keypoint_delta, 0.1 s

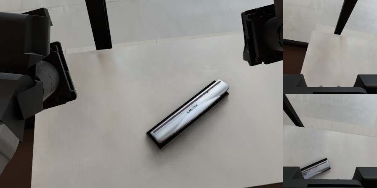R 235 501 353, -13 78 62, 96 -5 27, 32. L -155 494 260, -8 77 63, 96 -10 25, 30. Camera 731, 0 89 46, 100 0 0

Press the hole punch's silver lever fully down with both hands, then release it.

R491521511499522460505521472 L534519508501519478493519465
